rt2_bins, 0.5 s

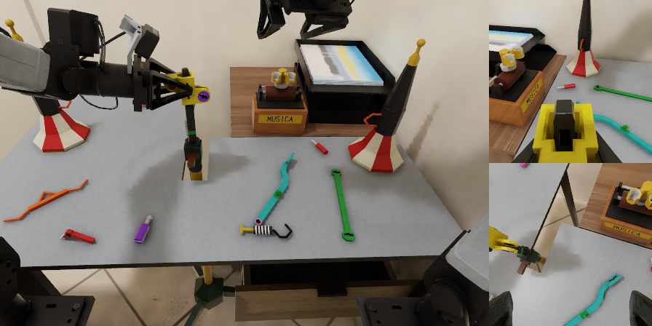R 322 -85 317, 54 35 -77, 39 -91 -13, 78. L 343 89 207, 25 -95 -20, -97 -26 1, 29. Camera -166 -14 465, 75 -2 -66, -1 -100 3

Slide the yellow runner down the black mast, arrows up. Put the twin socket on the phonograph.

0 128 128 128 128 128 128 49 127 129 83 128 129 128 255
